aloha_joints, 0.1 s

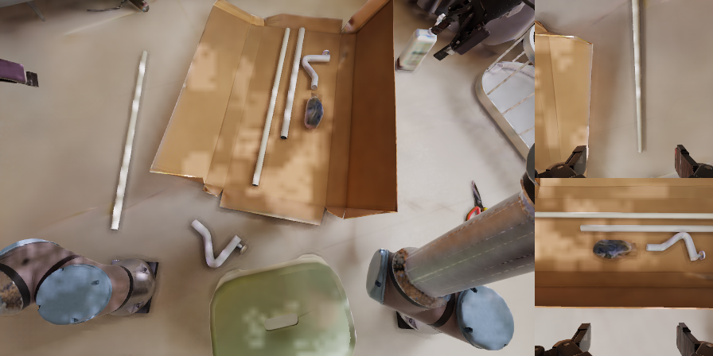R joints 69 -73 77 -88 -65 76, 638 -405 295, 5 42 -91, 99 -13 -1, 86. L joints 72 -127 112 -103 -80 -15, 371 488 431, 50 2 -86, -1 100 1, 88. Camera 76 1 756, 35 4 -94, 5 -100 -2
[1.264, -2.225, 1.955, -1.794, -1.402, -0.261, 1.00, 1.207, -1.268, 1.341, -1.532, -1.140, 1.320, 0.98]

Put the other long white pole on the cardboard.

[1.264, -2.225, 1.955, -1.794, -1.402, -0.261, 1.00, 1.220, -1.217, 1.523, -1.768, -1.139, 1.334, 0.99]
